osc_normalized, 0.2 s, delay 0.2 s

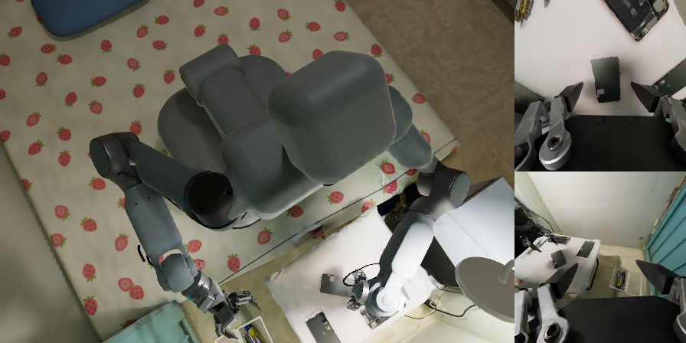R 305 -326 470, 80 23 -56, 28 -96 -1, 101. L 422 13 311, 4 -1 -100, 65 -76 3, 85. Camera 124 -184 1516, -19 12 -98, 54 84 0

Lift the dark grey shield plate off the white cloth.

[0.000, 0.000, 0.000, 0.000, 0.000, 0.000, -1.00, 0.012, -0.002, -0.007, 0.000, -0.006, 0.029, -0.67]
